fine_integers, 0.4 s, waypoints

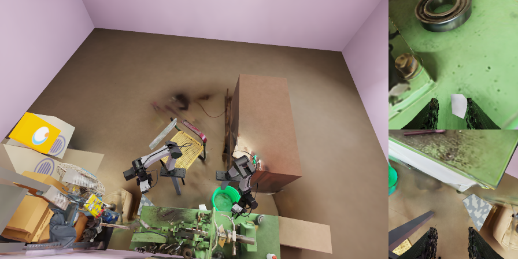R 178 -364 179, 41 19 -89, 43 -90 0, 28. L 299 263 18, 73 -40 -55, -59 -78 -21, 26. Camera 468 -17 1470, -52 -4 -85, -7 100 0
17751,-36355,17867,-28854,-6556,-7002,2818,29916,26291,1769,24766,-9779,14258,2573

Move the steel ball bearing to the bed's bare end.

17827,-36329,17778,-28792,-6568,-7009,2904,29603,23761,4269,26162,-4744,16034,5548
